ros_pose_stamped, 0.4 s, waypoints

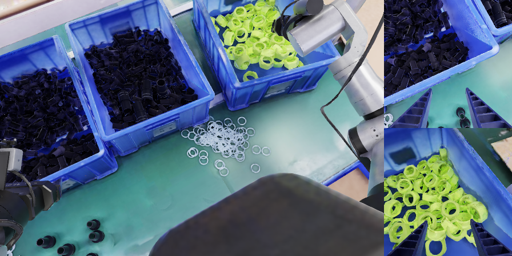R 535 -557 197, 61 -41 -68, -56 -83 0, 63. L 410 237 234, 52 -24 -82, -42 -91 0, 50. Camera 139 4 862, 33 -18 -92, -48 -88 0
right_pose: {position: {x: 0.5355, y: -0.5568, z: 0.1973}, orientation: {x: 0.876, y: -0.268, z: 0.382, w: 0.117}}
right_gripper: {position: 0.0625}
left_pose: {position: {x: 0.4098, y: 0.2371, z: 0.2342}, orientation: {x: 0.932, y: -0.205, z: 0.293, w: 0.067}}
left_gripper: {position: 0.0502}

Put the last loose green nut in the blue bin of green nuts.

right_pose: {position: {x: 0.5261, y: -0.5498, z: 0.2189}, orientation: {x: 0.877, y: -0.267, z: 0.383, w: 0.117}}
right_gripper: {position: 0.0632}
left_pose: {position: {x: 0.4096, y: 0.2371, z: 0.2341}, orientation: {x: 0.932, y: -0.205, z: 0.292, w: 0.067}}
left_gripper: {position: 0.0511}
